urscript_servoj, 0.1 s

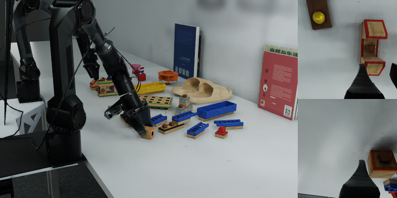R joints 30 93 -37 -41 45 -66, 256 -272 28, 31 -39 -87, 78 63 0, 47. L joints 7 85 -45 -3 39 3, 293 331 63, 26 2 -97, 7 -100 0, 40. Camera -200 -1169 451, 44 84 -30, 89 -46 1
servoj([0.5287, 1.6167, -0.6378, -0.7128, 0.7777, -1.1501]) # right
rq_move(134) # right
servoj([0.1304, 1.4793, -0.7904, -0.0510, 0.6784, 0.0607]) # left
rq_move(153) # left

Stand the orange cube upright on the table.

servoj([0.5261, 1.6301, -0.6335, -0.7235, 0.7565, -1.1393]) # right
rq_move(133) # right
servoj([0.1172, 1.5158, -0.9309, -0.0666, 0.7214, 0.0873]) # left
